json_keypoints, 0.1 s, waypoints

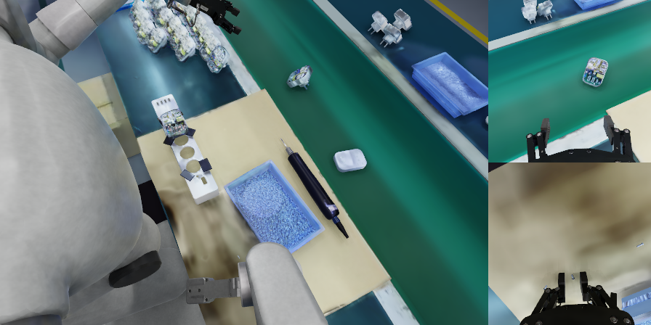R 222 -204 17, 1 0 -100, 34 94 1, 19. L 466 435 194, 77 -29 -57, -37 -93 -3, 71. Camera 170 -223 701, 21 42 -88, 90 -44 0
{"right": {"points": [220.9, -204.9, 137.3, 215.0, -222.7, 17.2, 228.3, -186.3, 17.4]}, "left": {"points": [373.6, 470.7, 261.8, 449.1, 393.5, 192.6, 482.8, 477.5, 194.9]}}

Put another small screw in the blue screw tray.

{"right": {"points": [221.6, -204.1, 136.0, 215.1, -222.3, 16.0, 228.1, -186.0, 16.0]}}
